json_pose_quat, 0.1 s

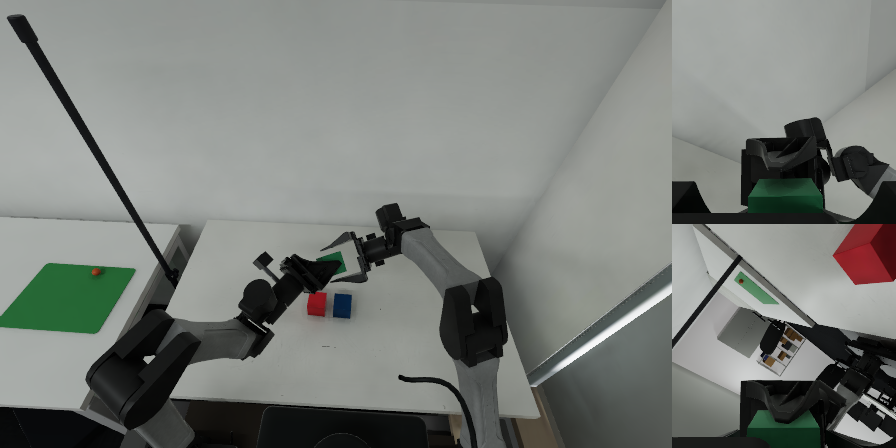R 373 19 234, -18 92 -34, -73 -36 -58, 74. L 372 12 231, 78 -59 21, -48 -36 80, 46. Camera -85 -8 853, 69 2 -72, 5 -100 2
{"right": {"position": [0.373, 0.019, 0.234], "rotation": [0.489, -0.767, 0.287, 0.301], "gripper": 0.074}, "left": {"position": [0.372, 0.012, 0.231], "rotation": [0.556, 0.622, 0.096, 0.543], "gripper": 0.046}}

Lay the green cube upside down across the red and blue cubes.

{"right": {"position": [0.375, 0.013, 0.235], "rotation": [0.489, -0.766, 0.287, 0.303]}, "left": {"position": [0.370, 0.016, 0.233], "rotation": [0.559, 0.620, 0.096, 0.543], "gripper": 0.002}}
